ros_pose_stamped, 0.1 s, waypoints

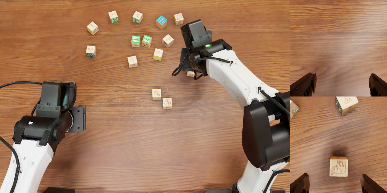R 434 -143 90, 40 -7 -92, -18 -98 -1, 57. L 251 234 140, 40 3 -92, 1 -100 -3, 55. Camera 29 28 909, 33 -1 -94, -2 -100 0
right_pose: {position: {x: 0.4343, y: -0.1428, z: 0.0901}, orientation: {x: 0.975, y: -0.089, z: 0.204, w: 0.016}}
right_gripper: {position: 0.0566}
left_pose: {position: {x: 0.2511, y: 0.2338, z: 0.1404}, orientation: {x: -0.979, y: 0.000, z: -0.204, w: 0.016}}
left_gripper: {position: 0.0552}

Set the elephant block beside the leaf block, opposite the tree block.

right_pose: {position: {x: 0.4342, y: -0.1433, z: 0.0774}, orientation: {x: 0.973, y: -0.096, z: 0.207, w: 0.023}}
right_gripper: {position: 0.0570}
left_pose: {position: {x: 0.2498, y: 0.2333, z: 0.1402}, orientation: {x: -0.977, y: -0.005, z: -0.211, w: 0.003}}
left_gripper: {position: 0.0561}
